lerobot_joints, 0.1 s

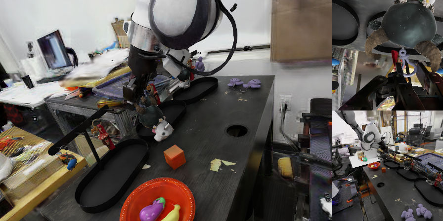R joints 31 13 -12 -132 14 176 -10, 621 185 230, 48 14 -87, -25 97 2, 28. Camera 243 539 449, 54 -70 -46, -84 -50 -22
{"j1.pos": 30.8, "j2.pos": 13.4, "j3.pos": -12.5, "j4.pos": -132.0, "j5.pos": 14.2, "j6.pos": 175.9, "j7.pos": -9.7, "grip.pos": 31}

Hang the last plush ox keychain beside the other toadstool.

{"j1.pos": 23.8, "j2.pos": 17.6, "j3.pos": -2.2, "j4.pos": -130.8, "j5.pos": 18.1, "j6.pos": 186.4, "j7.pos": -15.3, "grip.pos": 0}
